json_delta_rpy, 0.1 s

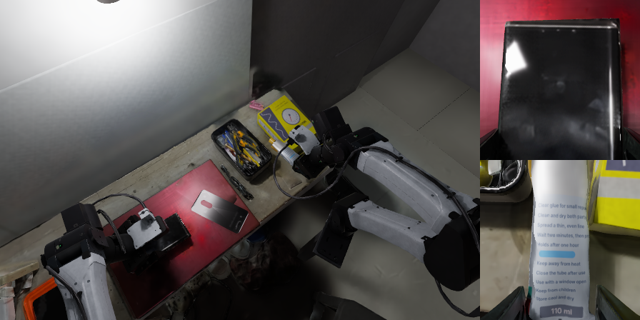R 183 -401 76, 41 -9 -91, -23 -97 -1, 50. L 412 -1 69, -20 -48 -86, -92 39 -1, 79. Camera 152 3 759, 25 -41 -88, -86 -52 0

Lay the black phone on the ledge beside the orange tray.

{"right": {"position": {"x": 0.5, "y": -0.2, "z": 2.7}, "grip": 0.37}, "left": {"grip": 0.61}}
